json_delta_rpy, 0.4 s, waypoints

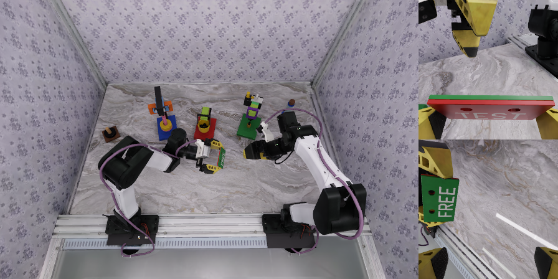R 224 -161 156, 8 67 -74, 27 -73 -63, 72. L 226 -43 132, -17 -98 -11, -97 18 -18, 75. Camera -169 -1 957, 50 0 -86, 0 -100 -1

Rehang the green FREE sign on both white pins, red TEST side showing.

{"right": {"position": {"x": 13.9, "y": -66.8, "z": 0.8}, "rotation": {"roll": -18.0, "pitch": -15.3, "yaw": -8.4}, "grip": 0.78}, "left": {"position": {"x": 2.2, "y": -1.1, "z": 8.8}, "rotation": {"roll": 1.8, "pitch": 2.2, "yaw": 2.8}, "grip": 0.68}}
